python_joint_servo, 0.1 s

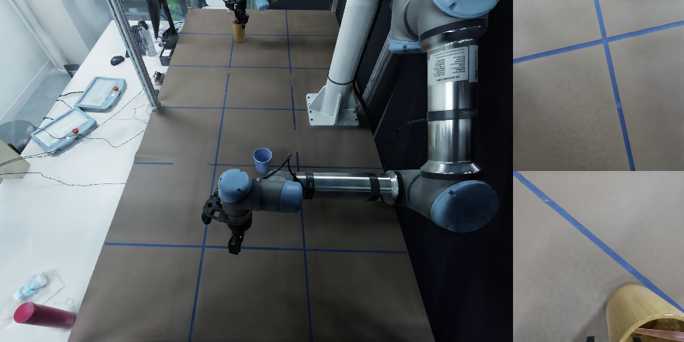R joints 73 -87 88 -75 132 -15, 528 -696 119, 0 -1 -100, 63 -78 0, 36. L joints -88 -83 -96 -93 -134 10, 449 830 208, 0 3 -100, -23 -97 -3, 88. Camera 393 1141 1032, 1 -57 -82, -100 -2 0
right.servo_j([1.275, -1.522, 1.537, -1.304, 2.300, -0.269])
right.gripper.move(0.036)
left.servo_j([-1.532, -1.448, -1.681, -1.618, -2.343, 0.172])
left.gripper.move(0.088)

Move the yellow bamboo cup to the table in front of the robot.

right.servo_j([1.271, -1.522, 1.530, -1.293, 2.299, -0.261])
